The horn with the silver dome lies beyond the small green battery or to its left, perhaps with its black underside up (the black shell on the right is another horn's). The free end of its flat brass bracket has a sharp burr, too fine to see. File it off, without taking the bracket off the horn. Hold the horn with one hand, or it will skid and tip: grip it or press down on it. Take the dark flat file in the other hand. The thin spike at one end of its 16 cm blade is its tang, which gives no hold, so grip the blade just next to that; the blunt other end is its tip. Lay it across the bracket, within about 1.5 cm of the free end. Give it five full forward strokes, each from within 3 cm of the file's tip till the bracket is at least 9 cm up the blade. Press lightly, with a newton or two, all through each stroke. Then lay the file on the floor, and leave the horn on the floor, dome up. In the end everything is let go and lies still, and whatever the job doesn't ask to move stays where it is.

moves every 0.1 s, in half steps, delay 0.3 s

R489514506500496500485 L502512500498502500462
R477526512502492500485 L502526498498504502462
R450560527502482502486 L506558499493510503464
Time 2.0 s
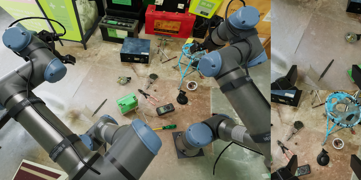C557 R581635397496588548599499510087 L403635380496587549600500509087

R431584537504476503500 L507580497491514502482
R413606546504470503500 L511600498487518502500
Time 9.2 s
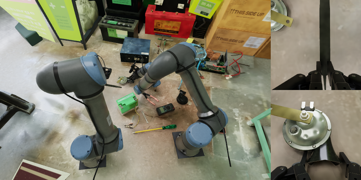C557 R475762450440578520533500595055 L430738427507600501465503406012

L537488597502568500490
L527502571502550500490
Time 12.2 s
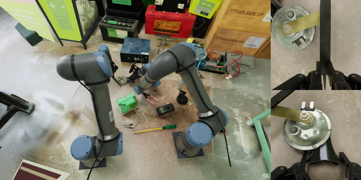C557 R475762450440578520533500595055 L441749450505600500419504441012

L520498469
L517498477502500502490
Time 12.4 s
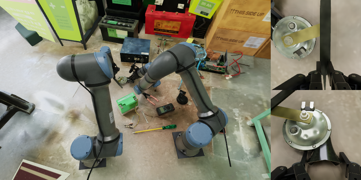C557 R475762450440578520533500595055 L444749447504600500419503441012

L511494484
L508492489
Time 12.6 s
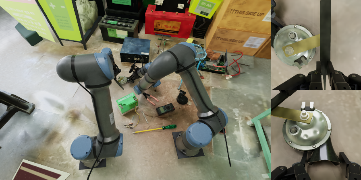C557 R475762450440578520533500595055 L447749443504600501419504441012

L503486495
L500484498
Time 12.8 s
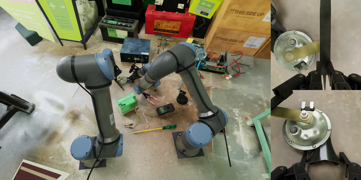C557 R475762450440578520533500595055 L448749442503600502419503441012

L500488500
L500494500
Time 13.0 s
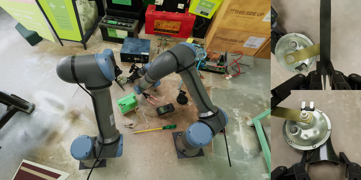C557 R475762450440578520533500595055 L448748441503600502419503441012

hold
hold
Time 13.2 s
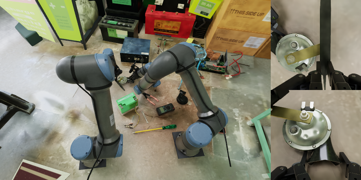C557 R475762450440578520533500595055 L448747441503600502419503441012

L489498512500496500490
L481496525500490500490
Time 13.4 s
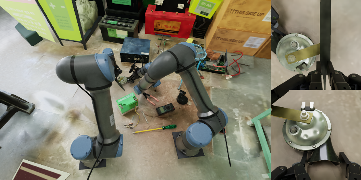C557 R475762450440578520533500595055 L448747441503600502419503441012

L459496549500492500490
L448498563
L438502575
L438506573
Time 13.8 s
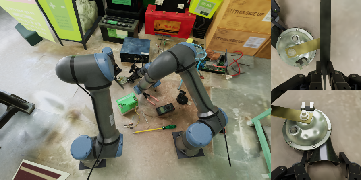C557 R475762450440578520533500595055 L445746445503600502422503438012

L450510557
L463512543
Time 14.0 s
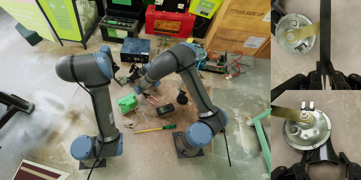C557 R475762450440578520533500595055 L440746452503600502422503438012

L483514521
L492514509502500500490
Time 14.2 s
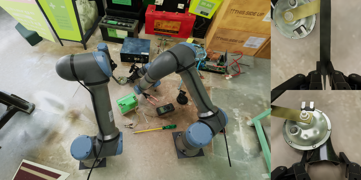C557 R475762450440578520533500595055 L434747458503600502422503438012

L503510495
L506508491
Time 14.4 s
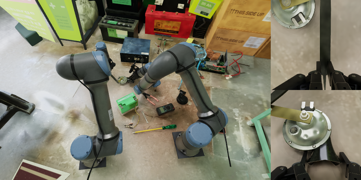C557 R475762450440578520533500595055 L433747460503600502422503438012

L514504482502500502490
L519502475
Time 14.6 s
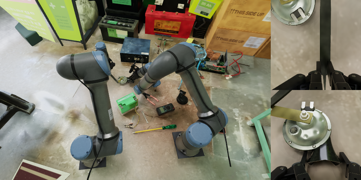C557 R475762450440578520533500595055 L432749461503600503422504438012

L528500465
L530498463502500500490
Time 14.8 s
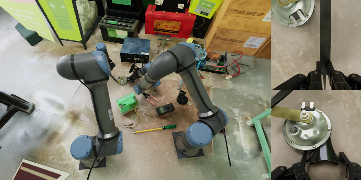C557 R475762450440578520533500595055 L433749459502600503422504438012

L533498460
L533500460504500503490
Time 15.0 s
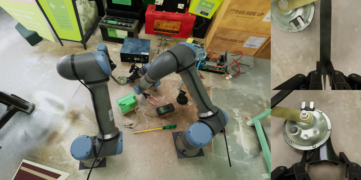C557 R475762450440578520533500595055 L435750456502600504422503438012

L533500458
L535500458
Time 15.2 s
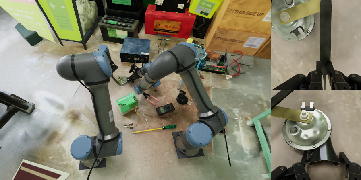C557 R475762450440578520533500595055 L438750453501600504422504438012

L530498461502500502490
L529500465
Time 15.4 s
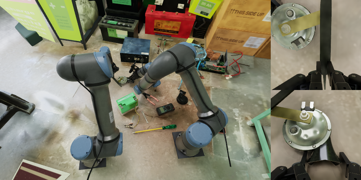C557 R475762450440578520533500595055 L441750450501600505421504438012

L522500472
L519500477502500500490
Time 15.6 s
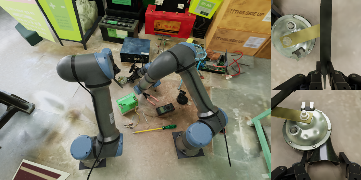C557 R475762450440578520533500595055 L444750445500600505421503438012

L511496484
L508492489
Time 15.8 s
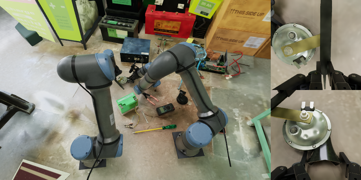C557 R475762450440578520533500595055 L446750443499600506421503438012

L492486509
L481482525
